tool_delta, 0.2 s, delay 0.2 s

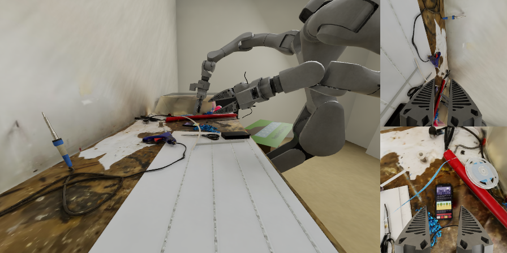R 47 221 1127, -23 97 8, 34 0 94, 100. L 103 102 660, -72 37 59, -35 -93 15, 46. Camera 327, 0 28 96, 100 1 0

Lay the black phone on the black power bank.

R500501519500500498501 L500500500500500500499
